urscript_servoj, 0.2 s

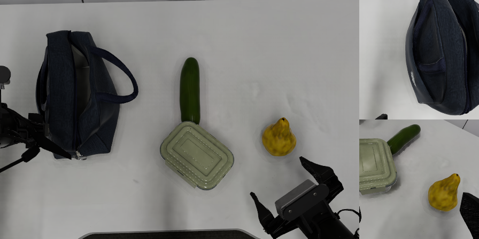R joints 28 41 -6 -31 1 17, 203 -205 154, 77 38 -52, 54 -82 20, 100. L joints -10 69 -60 2 59 -9, 286 246 229, 39 -7 -92, -8 -100 5, 68. Camera 11 -22 940, 37 0 -93, -1 -100 0
servoj([0.4945, 0.7088, -0.1020, -0.5329, 0.0216, 0.2908]) # right
rq_move(0) # right
servoj([-0.1732, 1.2068, -1.0388, 0.0279, 1.0270, -0.1485]) # left
rq_move(81) # left

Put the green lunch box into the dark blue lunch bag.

servoj([0.4881, 0.8487, -0.0948, -0.6096, -0.1269, 0.3093]) # right
servoj([-0.1818, 1.3309, -1.1457, 0.0311, 1.0073, -0.1935]) # left
rq_move(103) # left
